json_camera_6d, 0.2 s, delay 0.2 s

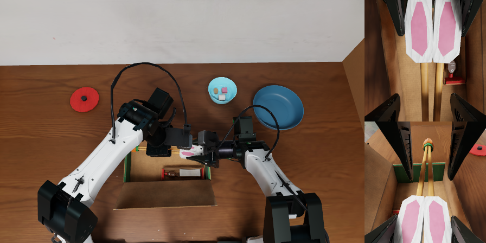R 27 96 776, -95 7 30, 7 -90 42, 45. L -45 83 769, 30 41 86, -6 91 -41, 45. Camera 896, 1 -41 -91
{"right": {"position": [0.027, 0.096, 0.776], "rotation": [-0.302, -0.421, -0.856, 0.066, -0.905, 0.421], "gripper": 0.045}, "left": {"position": [-0.045, 0.083, 0.769], "rotation": [0.951, -0.071, -0.300, -0.062, 0.909, -0.412], "gripper": 0.045}}

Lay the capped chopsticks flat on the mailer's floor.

{"right": {"position": [0.027, 0.096, 0.776], "rotation": [-0.302, -0.422, -0.855, 0.066, -0.904, 0.422], "gripper": 0.035}, "left": {"position": [-0.047, 0.093, 0.779], "rotation": [0.955, -0.073, -0.287, -0.062, 0.900, -0.432], "gripper": 0.046}}
